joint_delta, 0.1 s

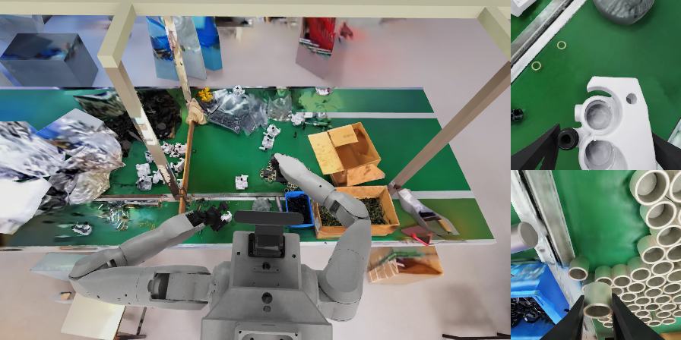R joints -57 -27 76 74 39 -49 93, 629 -129 77, -5 -25 -97, 100 -7 -3, 24. L joints 6 71 -45 -125 51 38 0, 391 194 92, 36 -45 -82, -77 -64 2, 63. Camera -108 38 1422, 51 0 -86, 3 -100 2

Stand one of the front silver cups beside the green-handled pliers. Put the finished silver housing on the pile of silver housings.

R471495511545514491530493 L491575523478527472516459
